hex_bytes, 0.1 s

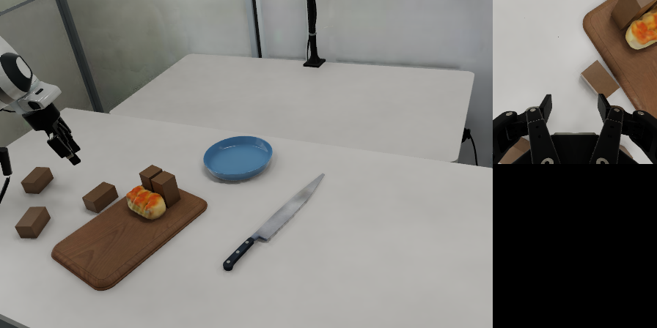R -525 607 1019, 28 96 7, 30 -1 -95, 64. Camera 738, -7 56 83, 99 12 0

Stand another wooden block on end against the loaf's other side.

74574B7D48998276D6432
